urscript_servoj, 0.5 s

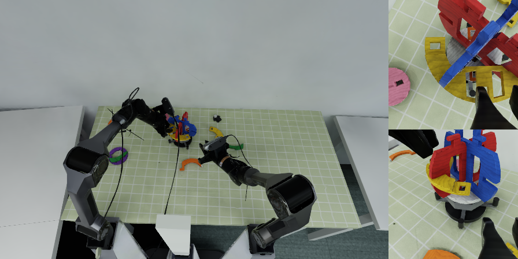R joints 30 92 -29 -12 -36 9, 339 -79 129, 74 55 -40, 58 -81 -4, 22. L joints -18 108 -88 -28 55 59, 406 80 150, 21 -45 -87, -90 -43 0, 26. Camera -128 -32 944, 55 0 -83, 3 -100 2
servoj([0.5246, 1.6019, -0.5070, -0.2077, -0.6241, 0.1571]) # right
rq_move(199) # right
servoj([-0.3105, 1.8784, -1.5390, -0.4813, 0.9600, 1.0341]) # left
rq_move(188) # left

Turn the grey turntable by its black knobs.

servoj([0.7233, 1.9252, -0.6012, 0.1416, -0.8028, -0.0399]) # right
rq_move(197) # right
servoj([-0.5054, 1.3753, -0.9198, 0.1255, 0.3505, 0.3501]) # left
rq_move(191) # left
